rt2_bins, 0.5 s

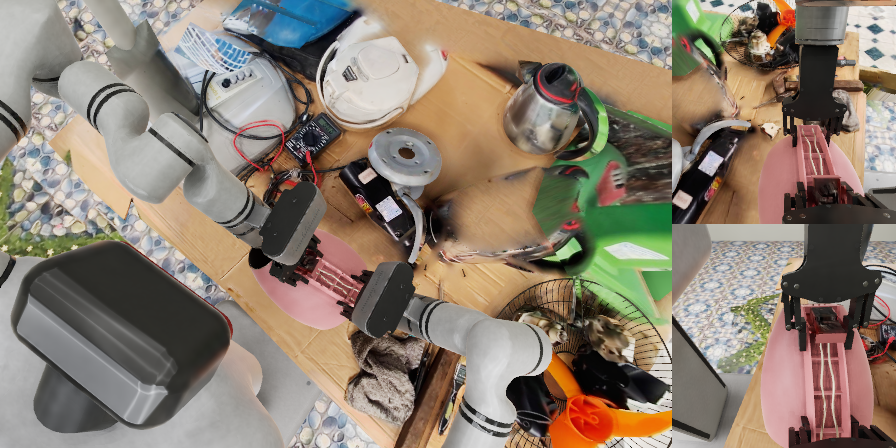R 239 -131 183, -7 58 -81, 99 11 -1, 44. L 230 -50 238, 5 -44 -89, -99 -11 0, 43. Camera 158 -155 960, 20 14 -97, 57 -83 0

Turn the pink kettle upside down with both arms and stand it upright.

0 133 137 145 112 127 132 255 131 145 127 115 125 131 255
